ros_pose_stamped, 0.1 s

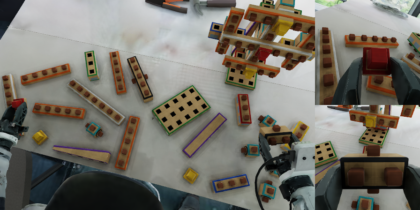R 295 -275 143, 90 30 -32, 32 -95 -1, 63. L 236 410 75, 96 20 -19, 25 -93 26, 31. Camera 90 -33 687, 37 9 -92, 24 -97 0
right_pose: {position: {x: 0.2951, y: -0.2746, z: 0.1430}, orientation: {x: -0.801, y: -0.130, z: -0.576, w: 0.096}}
right_gripper: {position: 0.0632}
left_pose: {position: {x: 0.2357, y: 0.4100, z: 0.0752}, orientation: {x: 0.752, y: 0.180, z: 0.634, w: 0.018}}
left_gripper: {position: 0.0310}

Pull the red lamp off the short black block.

right_pose: {position: {x: 0.2953, y: -0.2815, z: 0.1432}, orientation: {x: -0.802, y: -0.122, z: -0.578, w: 0.089}}
right_gripper: {position: 0.0226}
left_pose: {position: {x: 0.2332, y: 0.4421, z: 0.0696}, orientation: {x: 0.755, y: 0.242, z: 0.609, w: -0.014}}
left_gripper: {position: 0.0000}
